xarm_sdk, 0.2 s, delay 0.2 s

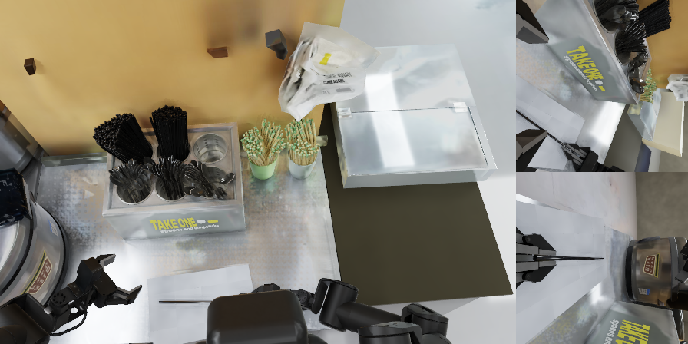R 234 50 30, 10 92 -37, 99 -11 0, 8. L 300 315 222, 54 -62 -57, -76 -65 0, 105. Camera -28 -10 1388, 45 -2 -89, -7 -100 -1
right.set_servo_cartesian([234.1, 50.4, 29.7, 179.4, -68.5, 84.5])
right.set_gripper_position(63)
left.set_servo_cartesian([299.5, 315.1, 222.4, -179.6, -55.4, -49.5])
left.set_gripper_position(839)

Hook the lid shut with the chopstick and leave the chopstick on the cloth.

right.set_servo_cartesian([233.6, 49.0, 25.2, 179.2, -68.1, 84.6])
right.set_gripper_position(242)
left.set_gripper_position(843)
